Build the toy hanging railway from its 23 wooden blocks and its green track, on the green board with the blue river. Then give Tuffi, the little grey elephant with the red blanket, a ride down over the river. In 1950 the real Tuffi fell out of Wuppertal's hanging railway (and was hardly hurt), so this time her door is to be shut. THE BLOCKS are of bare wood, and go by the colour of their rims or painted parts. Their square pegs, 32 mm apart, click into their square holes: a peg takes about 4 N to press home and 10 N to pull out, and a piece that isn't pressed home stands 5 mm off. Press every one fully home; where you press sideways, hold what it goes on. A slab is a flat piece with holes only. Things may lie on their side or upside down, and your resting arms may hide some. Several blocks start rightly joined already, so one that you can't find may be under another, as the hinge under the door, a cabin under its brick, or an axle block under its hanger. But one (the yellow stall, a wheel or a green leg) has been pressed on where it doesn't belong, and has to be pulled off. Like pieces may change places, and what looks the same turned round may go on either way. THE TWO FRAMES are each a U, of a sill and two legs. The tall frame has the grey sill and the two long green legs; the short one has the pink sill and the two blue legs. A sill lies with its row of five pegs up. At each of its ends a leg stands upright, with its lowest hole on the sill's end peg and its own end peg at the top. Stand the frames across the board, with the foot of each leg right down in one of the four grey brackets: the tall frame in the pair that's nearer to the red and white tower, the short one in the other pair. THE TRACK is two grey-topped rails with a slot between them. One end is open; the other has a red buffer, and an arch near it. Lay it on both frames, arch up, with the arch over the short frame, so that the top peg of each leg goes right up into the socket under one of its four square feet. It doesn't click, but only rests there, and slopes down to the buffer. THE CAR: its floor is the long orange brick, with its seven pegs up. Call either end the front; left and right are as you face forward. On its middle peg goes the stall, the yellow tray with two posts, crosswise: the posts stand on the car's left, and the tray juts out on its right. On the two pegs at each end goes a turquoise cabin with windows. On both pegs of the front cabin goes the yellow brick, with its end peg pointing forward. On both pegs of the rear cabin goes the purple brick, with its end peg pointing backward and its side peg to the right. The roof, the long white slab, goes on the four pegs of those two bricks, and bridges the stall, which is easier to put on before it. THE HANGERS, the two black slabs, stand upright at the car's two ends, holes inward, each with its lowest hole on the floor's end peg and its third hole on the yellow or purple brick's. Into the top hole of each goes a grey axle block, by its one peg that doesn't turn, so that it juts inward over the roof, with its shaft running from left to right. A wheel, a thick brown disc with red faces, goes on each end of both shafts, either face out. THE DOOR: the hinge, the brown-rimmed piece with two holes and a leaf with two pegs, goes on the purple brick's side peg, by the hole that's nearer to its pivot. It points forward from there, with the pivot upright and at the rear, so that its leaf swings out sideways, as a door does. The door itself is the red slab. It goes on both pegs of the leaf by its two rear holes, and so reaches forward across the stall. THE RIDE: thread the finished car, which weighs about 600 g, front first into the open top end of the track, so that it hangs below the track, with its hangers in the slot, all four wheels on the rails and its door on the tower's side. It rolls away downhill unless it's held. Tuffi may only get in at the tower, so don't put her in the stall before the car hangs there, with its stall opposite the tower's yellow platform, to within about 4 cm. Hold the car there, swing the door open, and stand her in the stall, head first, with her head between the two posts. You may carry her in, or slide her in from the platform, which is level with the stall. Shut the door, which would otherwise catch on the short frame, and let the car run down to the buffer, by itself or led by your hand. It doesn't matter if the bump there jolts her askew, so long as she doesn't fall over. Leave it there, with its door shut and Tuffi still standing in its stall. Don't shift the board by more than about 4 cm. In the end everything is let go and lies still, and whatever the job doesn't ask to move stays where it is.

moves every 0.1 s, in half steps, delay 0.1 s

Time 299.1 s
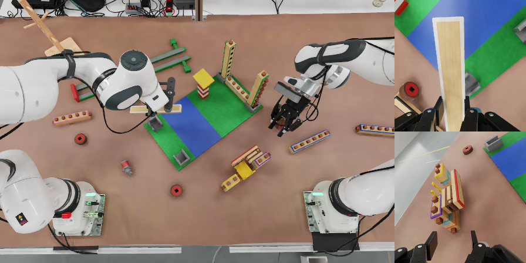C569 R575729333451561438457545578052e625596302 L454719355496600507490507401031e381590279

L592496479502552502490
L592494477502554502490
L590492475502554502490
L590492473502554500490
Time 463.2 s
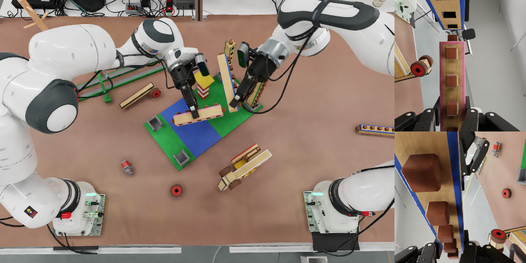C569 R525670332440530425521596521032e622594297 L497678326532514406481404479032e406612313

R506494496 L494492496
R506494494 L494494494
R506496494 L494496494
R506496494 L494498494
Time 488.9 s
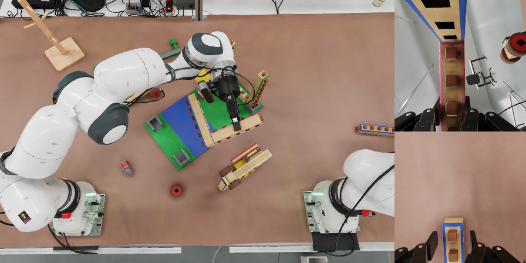C569 R724751344500600500490500401051e660598296 L530675314518505402526596509032e428640318

R502526502
R504522504
R504520504
R504516504
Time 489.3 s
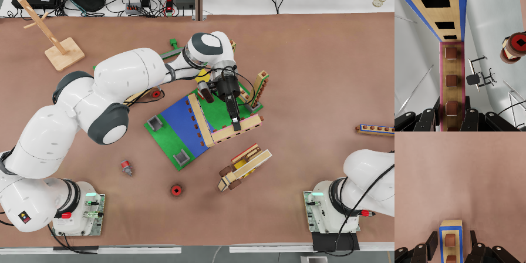C569 R724754343500600500490500401051e662599298 L530675314518505402526596509032e428640318

R506512506
R506510506
R506508506
R506506506500500502492
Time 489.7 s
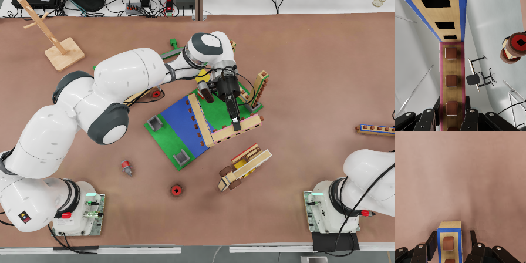C569 R724756343500600500490500401051e663600299 L530675314518505402526596509032e428640318

R506502506500500502492
R508500508500500502493
R508500508
R508500508
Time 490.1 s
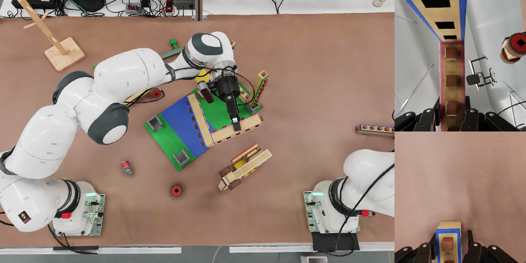C569 R724757343500600500490500401043e663600300 L530675314518505402526596509032e428640318

R506500506
R502502504
hold
hold
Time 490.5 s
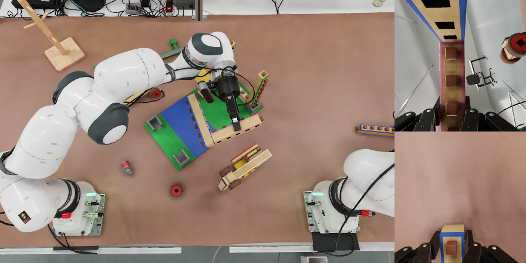C569 R725757344500600500490500401043e664601300 L530675314518505402526596509032e428640318

hold
R498498498500500500493
R498498498500500500493
R498498498500500500493
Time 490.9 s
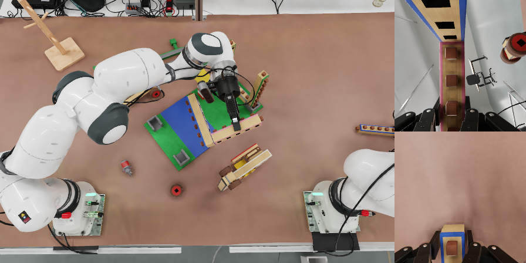C569 R725757344499600500490500401039e664601300 L530675314518505402526596509032e428640318

hold
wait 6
R498498498500500500492
R498498498500500500492
R498498498500500500493
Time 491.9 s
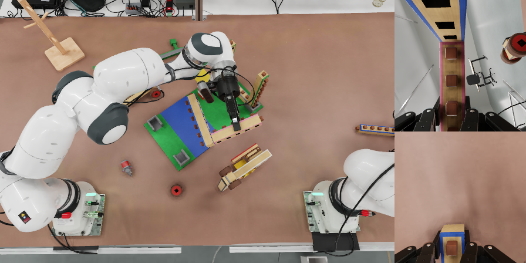C569 R725757344499600500490500401034e664601300 L530674314518504402526596509032e428639318

R498498498
R498498498
R498498498
R498498498
R498498498
R498498498
hold
R498498498500500500467
hold
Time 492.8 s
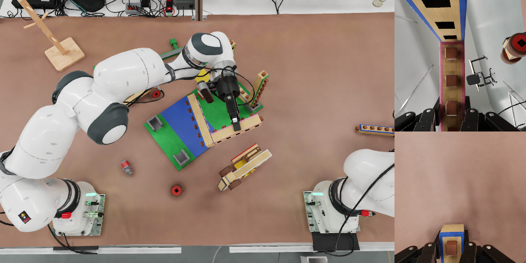C569 R725757344499600500490500401032e664601300 L530674314518504402526596509032e428639318

hold
hold
hold
hold
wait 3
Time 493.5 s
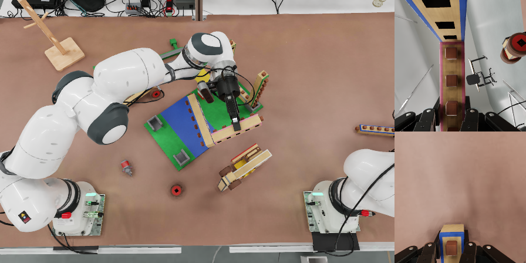C569 R724757344499600500490500401032e664601300 L530674314518505402526596509032e428639318

R502494502
R504492502
R504484502
R504478502
R502470502
R502466502
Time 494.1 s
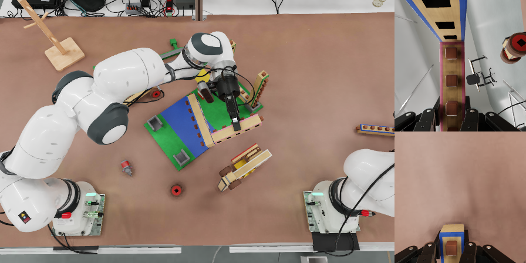C569 R724756344499600500490500401032e663600299 L530674314518505402526596509032e428639318

R502466502
R502470500
R502480500
R502488500
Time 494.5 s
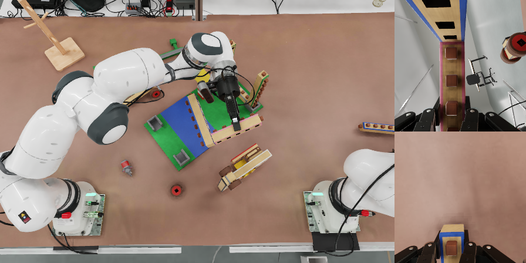C569 R724751344498600501489501401032e661598297 L530674314518505402526596509032e428639318

R502496500
hold
hold
R504500500
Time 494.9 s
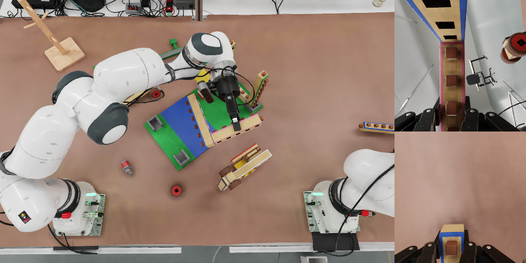C569 R724751344498600501489501401032e660598296 L530674314518505402526596509032e428639318

R504498502
hold
R502498504
R502500504
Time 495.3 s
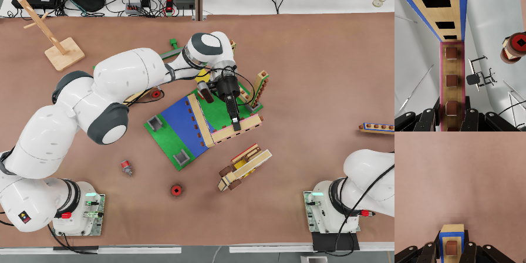C569 R724750344499600500491500400032e660598296 L530674314518505402526596509032e428639318

hold
R504500502
R504500502
R504500502
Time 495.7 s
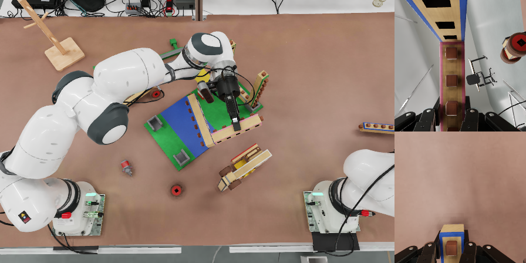C569 R724750344499600500490500401032e659597296 L530674314518505402526596509032e428639318

R502480502
R502460502
R476438502500510504490
R450422503500520508490
R426422503500528512490
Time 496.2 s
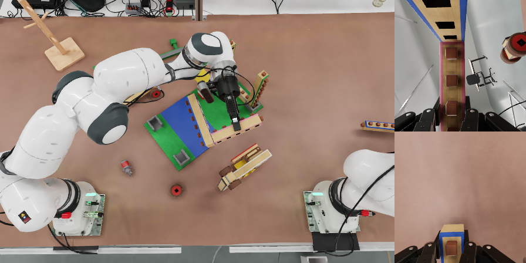C569 R724746344499600499487499401032e657596294 L530674314518505402526596509032e428639318

R408430501500530514490
R404442495500530514490
R400452491498530516490
R398456493498530516490
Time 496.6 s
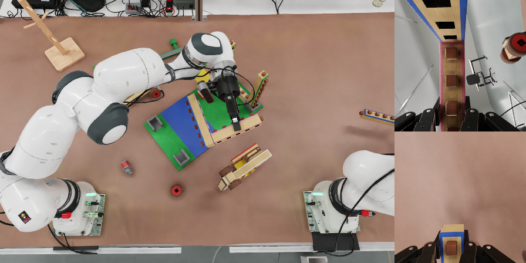C569 R713736345492600498472496404032e649592285 L530674314518505402526596509032e428639318

R396458495498530518490
R420468501502522512490
R418468503502522514490
R412466503502524516490
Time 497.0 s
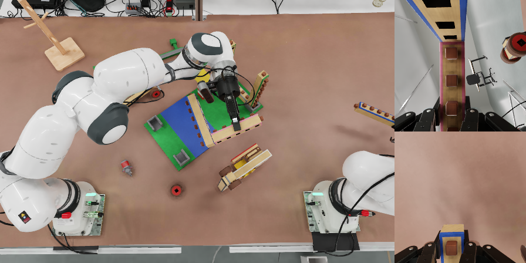C569 R701730344485599497460491409032e642590278 L530674314518505402526596509032e428639318

R400462503500528520490
R418468505502522514490
R416464505502520514490
R412462503500522516490
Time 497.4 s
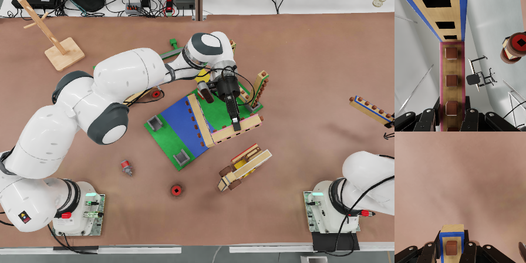C569 R691725343478597496451485414032e637589272 L530674314518505402526596509032e428639318

R400458503500524520490
R418466505502520516490
R416466505500520514490
R412464505500520516490
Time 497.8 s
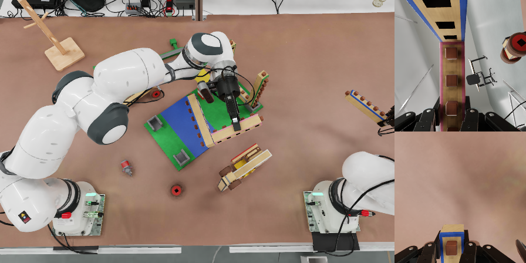C569 R680720342470595496444479420032e632590267 L530674314518505402526596509032e428639318

R402460505498522518490
R420466507500518516490
R418464505498518516490
R414462505498518516490
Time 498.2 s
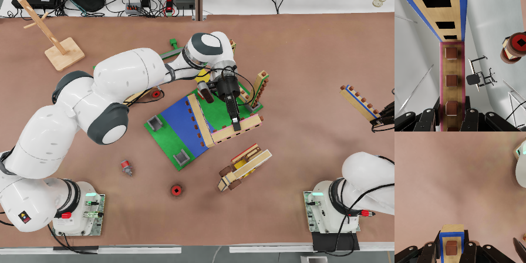C569 R669715341463593495438471427032e628590261 L530674314518505402526596509032e428639318

R402458505496520518490
R420466507498516514490
R418464507498516516490
R414460507498516516490
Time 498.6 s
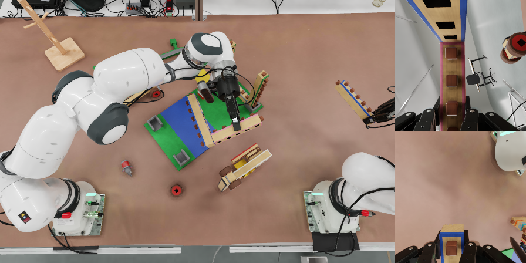C569 R658710340456589494435463433032e624591257 L530674314518505402526596509032e428639318

R404456505496518520490
R422464507498514516490
R420464507496514516490
R416462507496516516490
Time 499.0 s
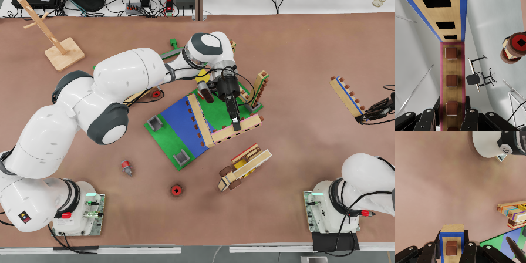C569 R647704339448585492434455440032e621593252 L530674314518505402526596509032e428639318

R404456507494516520490
R422466509496514514490
R420464509496512516490
R414462509494514516490
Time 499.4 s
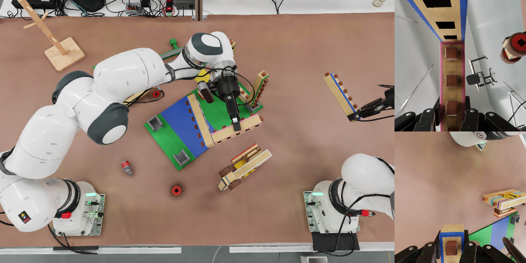C569 R636699338442581491434446447032e619594249 L530674314518505402526596509032e428639318

R404456507492514520490
R422464509494512516490
R420464509494510516490
R416460509492512518490
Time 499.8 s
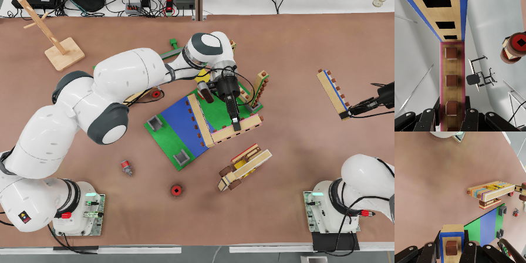C569 R626694337435575488436438454032e618595246 L530674314518505402526596509032e428639318

R404456507490512520490
R422464509494510516490e478510486
R420462509494508516490e480510488
R416460511492510516490
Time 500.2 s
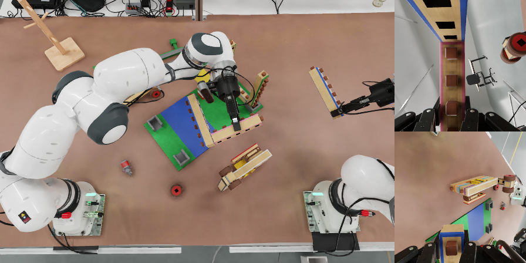C569 R615689336429569485440430461032e617596244 L530674314518505402526596509032e428639318

R408454509488510520490
R426464511492508516490
R422462511492508516490
R416458513490508518490
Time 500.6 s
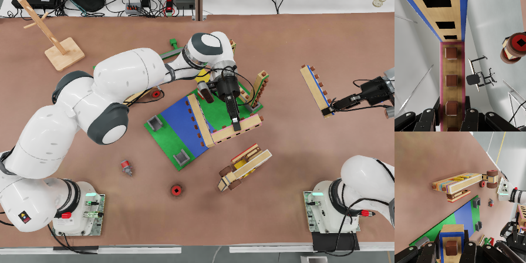C569 R604684334424563482444423468032e616597242 L530675314518505402526596509032e428639318

R404452513488508520490
R422460513492506516490
R422460513492506516490
R416456515490506518490
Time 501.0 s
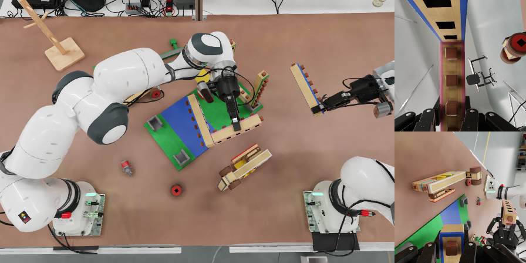C569 R593679333420556478449417475032e616597241 L530675314518505402526596509032e428639318

R406450515486506522490
R422458515490506518490
R420460517490504518490
R416458519488502520490
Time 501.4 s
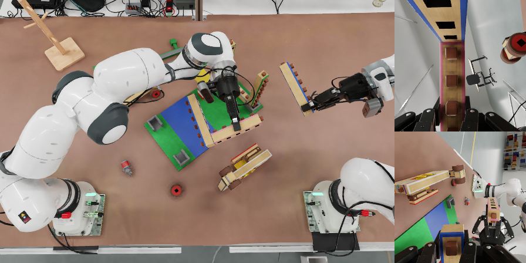C569 R582674332416548475455412482032e617597241 L530675314518505402526596509032e428639318

R404454519484502524490
R422462521488500520490
R418466521486500520490
R418470525486500520490
